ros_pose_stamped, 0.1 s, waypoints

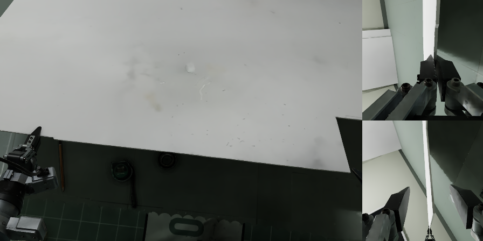R 221 -343 416, 76 56 -32, -44 9 -89, 51. L 357 340 417, 87 -18 -46, -45 9 -89, 4. Camera 138 49 1199, 26 -2 -96, -9 -100 0
right_pose: {position: {x: 0.2206, y: -0.3426, z: 0.4156}, orientation: {x: -0.652, y: 0.483, z: -0.173, w: 0.558}}
right_gripper: {position: 0.0508}
left_pose: {position: {x: 0.3571, y: 0.3398, z: 0.4168}, orientation: {x: -0.540, y: 0.663, z: -0.403, w: 0.327}}
left_gripper: {position: 0.0035}

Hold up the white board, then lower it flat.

right_pose: {position: {x: 0.2205, y: -0.3424, z: 0.4159}, orientation: {x: -0.655, y: 0.480, z: -0.173, w: 0.557}}
right_gripper: {position: 0.0501}
left_pose: {position: {x: 0.3570, y: 0.3397, z: 0.4166}, orientation: {x: -0.538, y: 0.664, z: -0.404, w: 0.326}}
left_gripper: {position: 0.0000}
